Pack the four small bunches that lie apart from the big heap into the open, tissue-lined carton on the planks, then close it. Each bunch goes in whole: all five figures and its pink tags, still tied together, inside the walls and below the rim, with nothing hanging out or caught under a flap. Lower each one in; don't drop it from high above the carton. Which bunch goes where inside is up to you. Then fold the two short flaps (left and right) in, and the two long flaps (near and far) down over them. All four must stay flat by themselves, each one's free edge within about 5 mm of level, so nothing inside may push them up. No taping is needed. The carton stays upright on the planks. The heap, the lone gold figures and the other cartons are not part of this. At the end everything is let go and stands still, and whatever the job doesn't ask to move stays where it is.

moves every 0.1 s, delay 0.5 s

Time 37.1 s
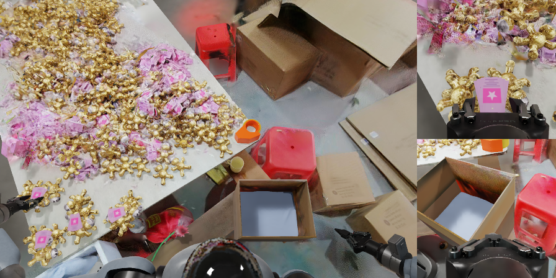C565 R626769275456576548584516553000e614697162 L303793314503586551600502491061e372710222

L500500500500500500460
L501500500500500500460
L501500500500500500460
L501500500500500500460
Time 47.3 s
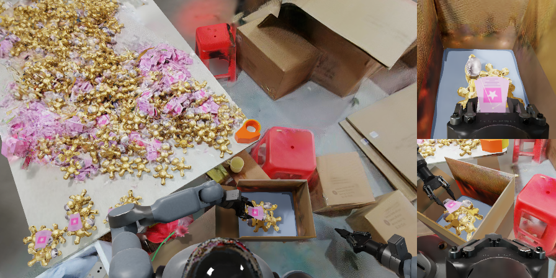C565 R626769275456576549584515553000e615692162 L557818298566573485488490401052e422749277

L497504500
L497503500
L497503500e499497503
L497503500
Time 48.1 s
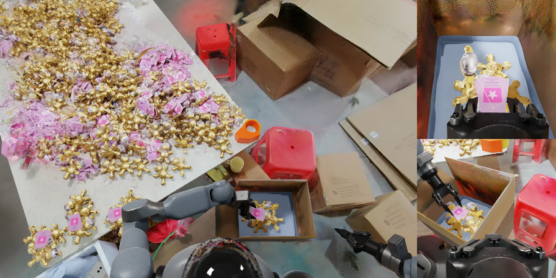C565 R626769275456576549584515553000e615692162 L560827298559579483486490402052e432750281

L497503500
L497502500
L497502500
L498502500
L498502500
L498502500
L498502500
L498502500
L498502500
L498501500
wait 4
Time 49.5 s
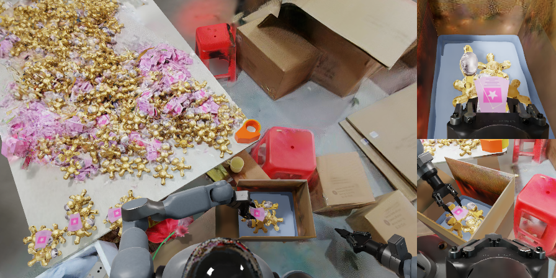C565 R626769275456576549584515553000e615692162 L560827298558579484486490401052e431749282

L500500499500500500520
L500500499500500500520
L500500499500500500518
L501500499500500500507
hold
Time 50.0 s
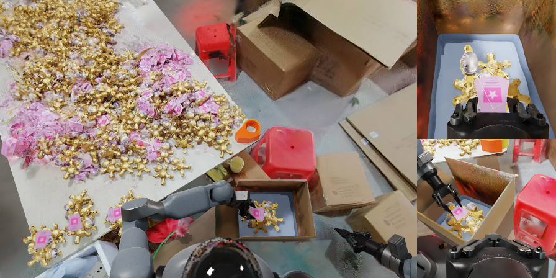C565 R626769275456576549584515553000e615692162 L559827298558580484487490401052e431749282

hold
hold
hold
L500496500500500499500
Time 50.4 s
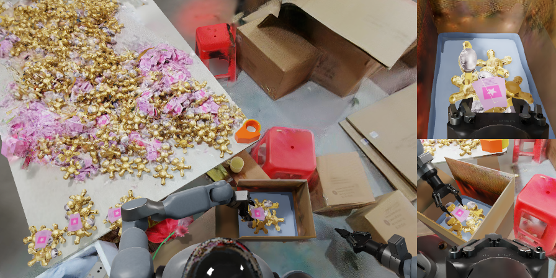C565 R626769275456576549584515553000e615692162 L559828298558580484487489401070e431749282

L497492501500500498500
L492483503500500496500
L489475505499499494500
L485465507499499494500
L481458507498500494500e468482504
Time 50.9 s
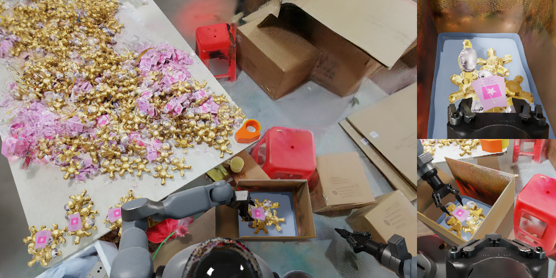C565 R626769275456576549584515553000e615692162 L559828298558580484487489401071e430749282

L476451510499500493500e463477504
L471448514500499493500
L466449513500498495500
L463450514501498495500
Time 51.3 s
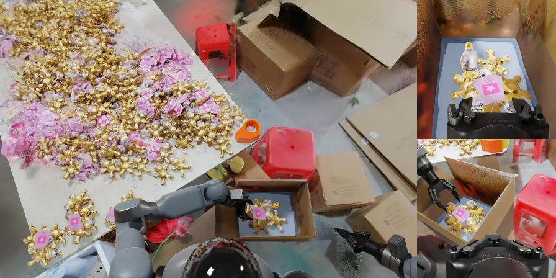C565 R626769275456576549584515553000e615692162 L555821299562577484487490401071e424747281

L456453516501498496500
L452456518501497498500
L449459520501496499500
L447460519502496499500
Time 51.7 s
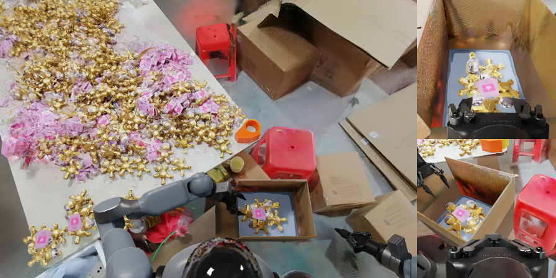C565 R626769275456576549584515553000e615692162 L543804302568571483488488401071e409739280

L443465518502495499500e460456475
L443467516502495500500e463455471
L440474511502495501500
L440476506502495501500
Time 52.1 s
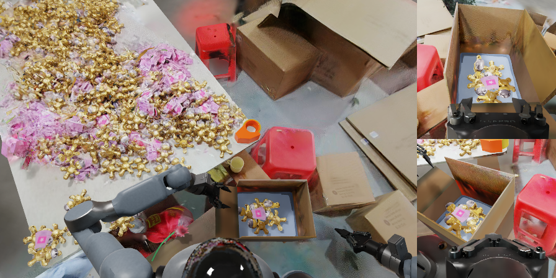C565 R626769275456576549584515553000e615692162 L524787308571569486491489401071e392727274

L437485498501494503500
L436490494501495503500
L434495488500495503500
L433498487500494504500
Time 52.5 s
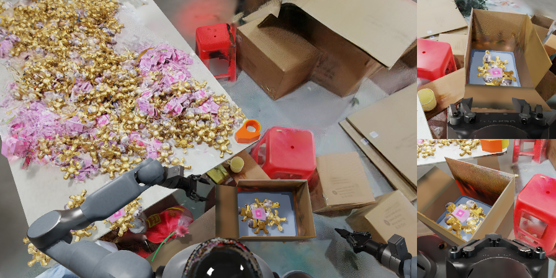C565 R626769275456576549584515553000e615692162 L500774314572569492499490400071e377710262

L432500485500494505500
L433501484499494505500
L431501485499493505500
L430502486500493505500e511447477
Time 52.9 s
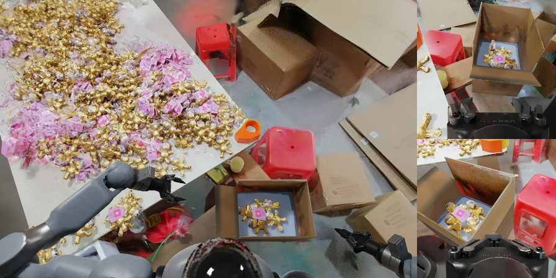C565 R626769275456576549584515553000e615692162 L474768312570572499507492401071e368690245

L430502486501493506500e514450483
L429501487501493507500
L433504487500493507500
L435507488500493506500
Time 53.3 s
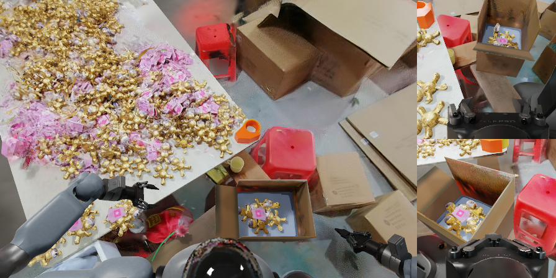C565 R626769275456576549584515553000e615692162 L447768305565576504515492401071e367668229

L445511490500493506500
L452515492500493506500
L468515494501495505500
L475516495501496504500
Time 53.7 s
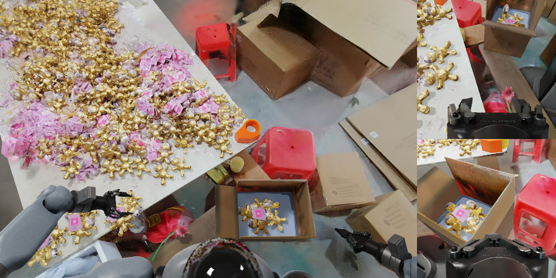C565 R626769275456576549584515553000e615692162 L419769298558581511525495403071e372650221

L488513498500497503500
L494512499500497502500
L500505501
L501502499
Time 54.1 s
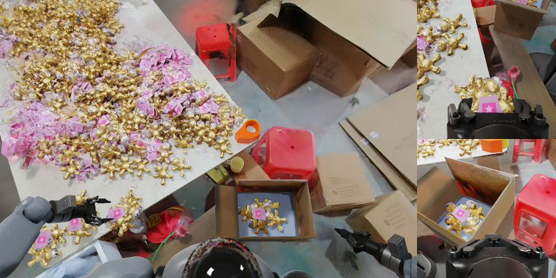C565 R626769275456576549584515553000e615692162 L399774294550585516534497406071e374645219

hold
hold
L505504502500500500488
L509509504500500500488
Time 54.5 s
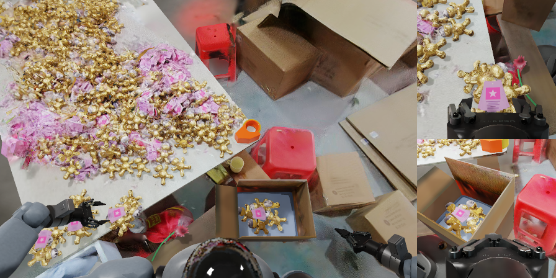C565 R626769275456576549584515553000e615692162 L394779293546587518538499408071e374646220

L517519506500500500491
L521525508
L522525506496500497500
L517522503492500496500
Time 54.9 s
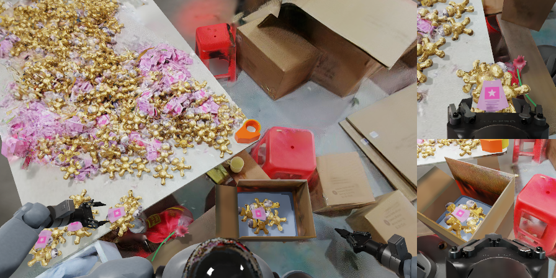C565 R626769275456576549584515553000e615692162 L394779292545587518539499408070e374646220

L508514505491499497500
L503507504491498497500
L499503503495499498500
L498501503
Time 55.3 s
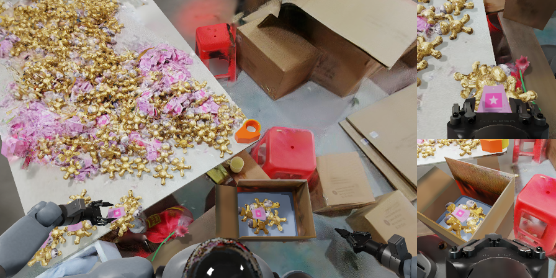C565 R626769275456576549584515553000e615692162 L400788295546587517539498408060e371652224

L498499502
L499499502
hold
hold
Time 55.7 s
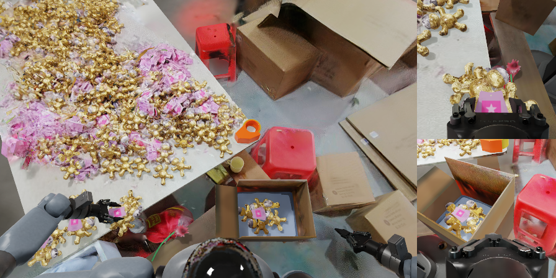C565 R626769275456576549584515553000e615692162 L405793295550586507539484409060e368661228

L500499501500500500460
L500500501500500500460
L500500500500500500460
L500500500500500500460
L500500500500500500460
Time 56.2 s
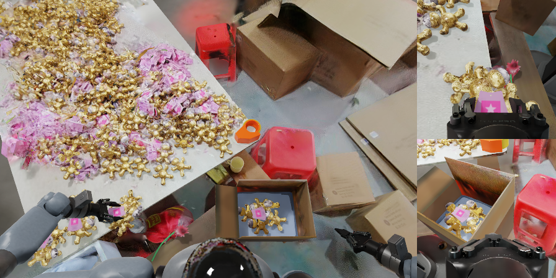C565 R626769275456576549584515553000e615692162 L404793295551586506539484410060e368662229

L500500500500500500460
hold
hold
hold
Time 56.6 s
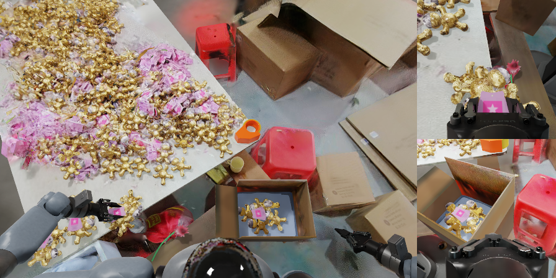C565 R626769275456576549584515553000e615692162 L404793296551586506539484410049e368662229

hold
L500495500
L500491500501500499490
L500480501501500497490
L501473501501500496490
L501462502502500496490
L502454502502501496490
L502442503503501496490
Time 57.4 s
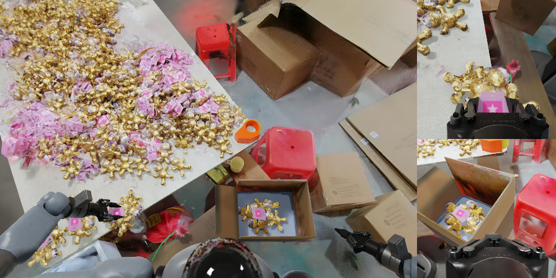C565 R626769275456576549584515553000e615692162 L404792295551586507539484410049e368661228

L503435503504500496490
L504431503505500496490
L507431502506501495490e519468476
L514438502506502494490e518473480
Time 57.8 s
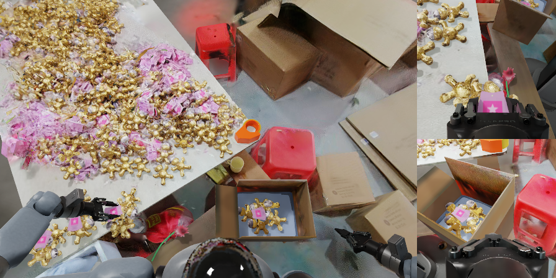C565 R626769275456576549584515553000e615692162 L404780295555583507539482409049e370655224

L520447500505502494490
L534457499504503493490
L541463499504504492490
L554474498503505490490
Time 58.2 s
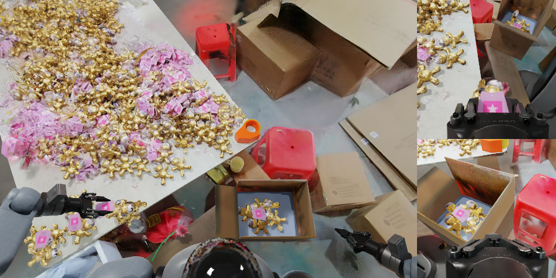C565 R626769275456576549584515553000e615692162 L405754296560579512538485409049e376643215

L560481497502506490490
L570489496501508490490e494505509
L574494497501508489490e489511516
L577497494500508489490
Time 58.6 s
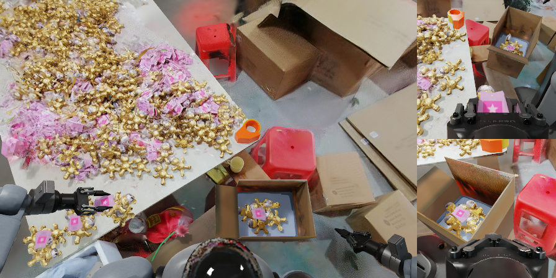C565 R626769275456576549584515553000e615692162 L414734296567572515534488407049e382636209

L577496494500508489490
L577495494500509489490
L576496494500509490490
L576495494501508490490
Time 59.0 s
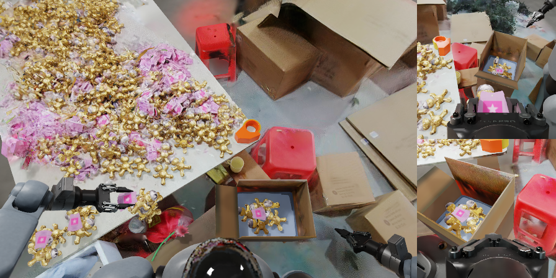C565 R626769275456576549584515553000e615692162 L439727297578562512525487404049e381638209

L575495494501507490490
L575495494501507491490
L574494494501506491490
L574493494502506491490
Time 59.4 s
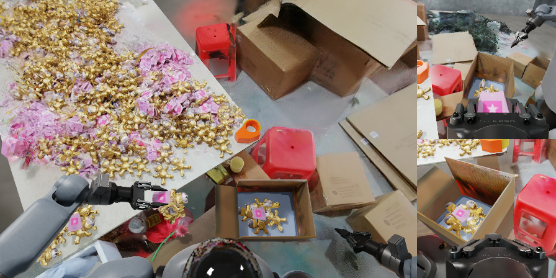C565 R626769275456576549584515553000e615692162 L469726298587550503512485402049e373651220

L574493495502506492490
L574493496501505492490e548588555
L573495498501504493490e555571553
L573495497501504495490
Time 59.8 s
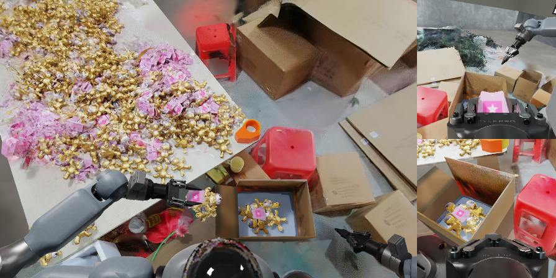C565 R626769275456576549584515553000e615692162 L499726298592539496502485401049e367682238

L572496497502504496490
L570497498502503496490
L567499499502502498490e557512543
L558499499502502499490e548500540
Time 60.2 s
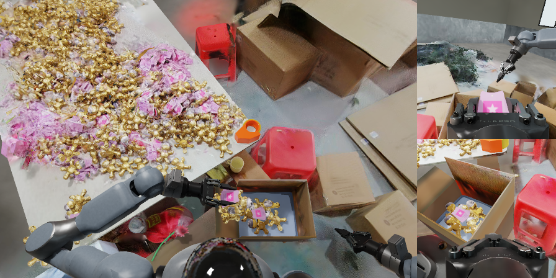C565 R626769275456576549584515553000e615692162 L529724297595529490494488401049e381718260

L550498500502502499490
L540500501502502500490
L533501501e527488525
L522500502503501502490e515480524
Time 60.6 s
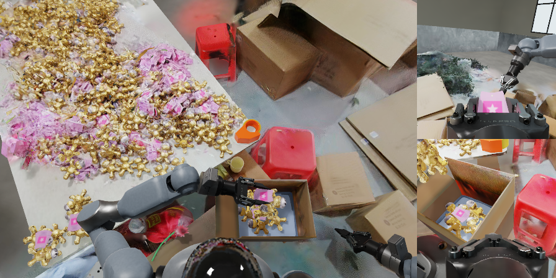C565 R626769275456576549584515553000e615692162 L559723297596524487489491401049e405736280

L513500501503501502490
L506499501
L502501500e500492506
Le498492505
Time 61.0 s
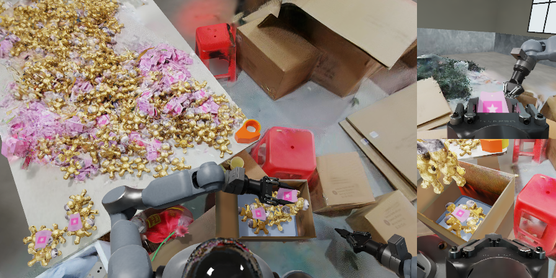C565 R626769275456576549584515553000e615692162 L578722297596524484486493401049e421736292

hold
hold
hold
hold
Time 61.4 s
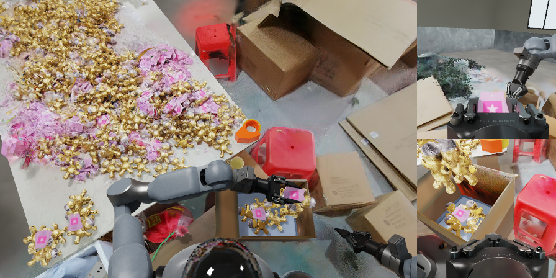C565 R626769275456576549584515553000e615692162 L583723298595526484485495401049e425732298

hold
hold
hold
hold
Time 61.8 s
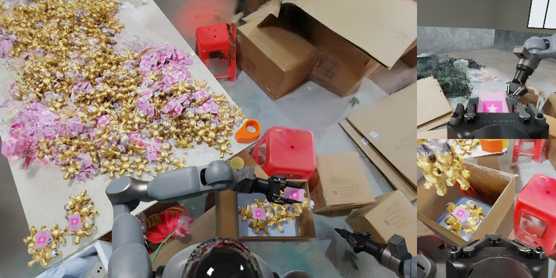C565 R626769275456576549584515553000e615692162 L583723298595526484485495401049e425730299

hold
L500507500501501502490
L500514500502501503490
L500532500502501505490e496489506
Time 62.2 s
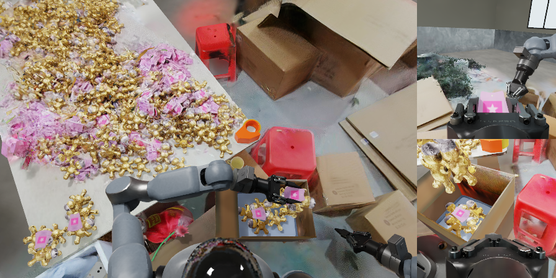C565 R626769275456576549584515553000e615692162 L583723298595526484485495401049e424730299

L500546499501501506490e496490505
L504561502501499508490
L508567501501499508490
L517569498500500508490
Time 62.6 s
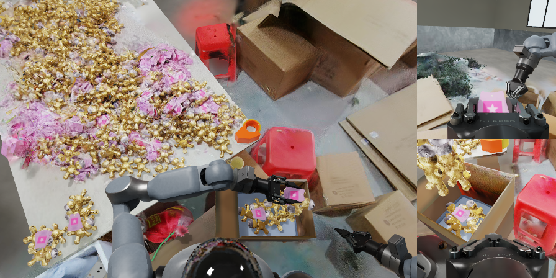C565 R626769275456576549584515553000e615692162 L583724298595527484485496401049e424729299

L523568499500499508490
L529565499501499507490
L531566499501498507490
L520561501501498507490
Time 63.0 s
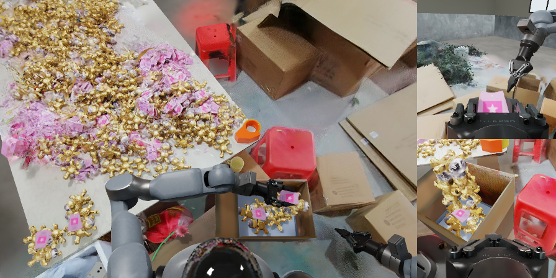C565 R626769275456576549584515553000e615692162 L584743298592536485485497401049e425728301

L507558501501499507490
L484549503501500507490
L469541500501501507490
L456539502501500508490
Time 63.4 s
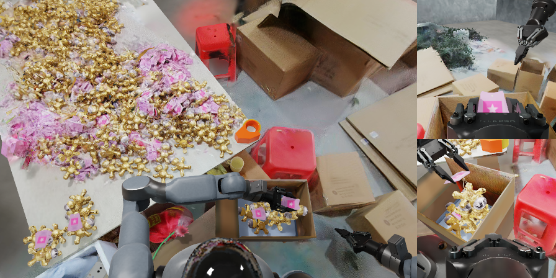C565 R626769275456576549584515553000e615692162 L594769298588545486486496401049e435733300

L453536498501501507490
L456541497501501507490
L461545497501501508490
L472549496500501508490
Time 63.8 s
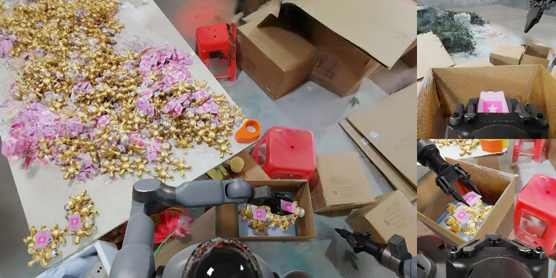C565 R626769275456576549584515553000e615692162 L593790299584553487487497401049e441737299

L479551499501500508490
L489548499502499507490e509514490
L495542498502499506490e513515490
L499529498501500506490
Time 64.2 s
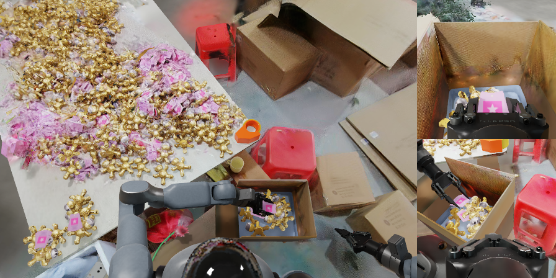C565 R626769275456576549584515553000e615692162 L576806299578562488487497401049e430736297

L498520500501501506490
L499511500501501503490
L498506500
L498503499
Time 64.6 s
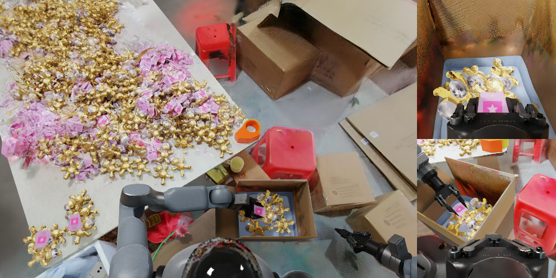C565 R626769275456576549584515553000e615692162 L569824299571569490488498401049e431738294

L498502499
L498502499
L498502499
L498502498
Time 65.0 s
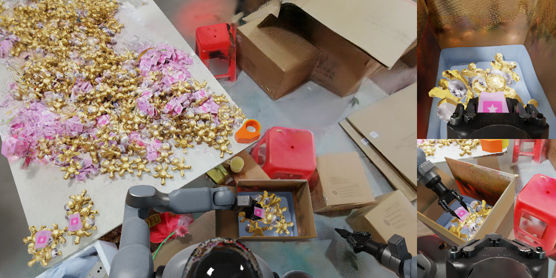C565 R626769275456576549584515553000e615692162 L569831299568573490487498401049e435740294

L499502498
L499502498
L499502498
L499502498
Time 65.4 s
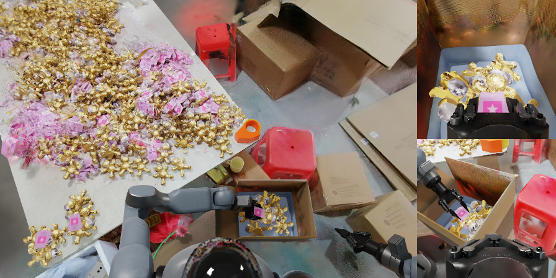C565 R626769275456576549584515553000e615692162 L569831299568573490487498401049e435740294

L499502498
L499501499
L500501499
hold
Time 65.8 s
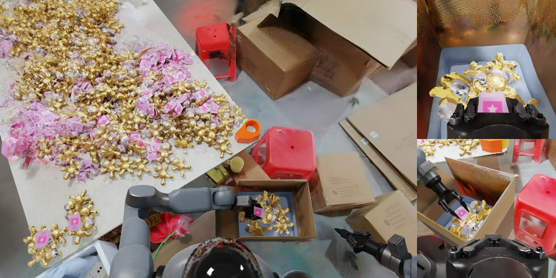C565 R626769275456576549584515553000e615692162 L569831299568573490487498401049e435740294

hold
L500501499500500500523
L500501499500500500523
L500500500500500500521
L500499501500500500508
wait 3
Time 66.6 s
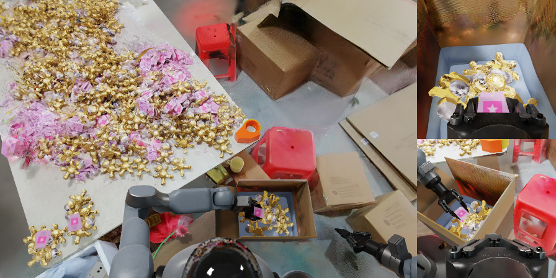C565 R626769275456576549584515553000e615692162 L568831299567573490487498401057e435740294

hold
L498496501499498500500
L496492502498497499500
L491482503498496497500
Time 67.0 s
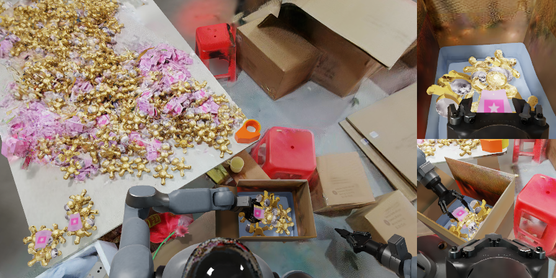C565 R626769275456576549584515553000e615692162 L568832298567573490487498401071e435740294

L486475502497496497500
L480465503496496496500
L478457504496496495500
L470451507496495495500
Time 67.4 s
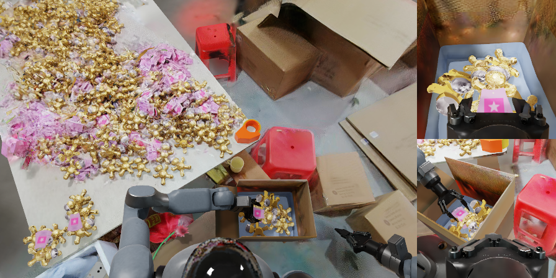C565 R626769275456576549584515553000e615692162 L567831299567573490488497401071e433740293

L467446505496495495500
L461446507497495496500
L459447507497495496500
L454449508497494497500
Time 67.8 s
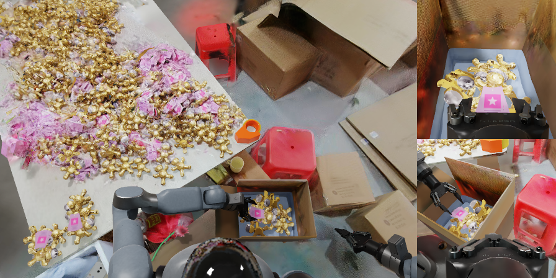C565 R626769275456576549584515553000e615692162 L560821300571570491494493400071e422737291

L451451508497494497500
L448452509498493498500
L447453510498492498500
L445456506498492499500
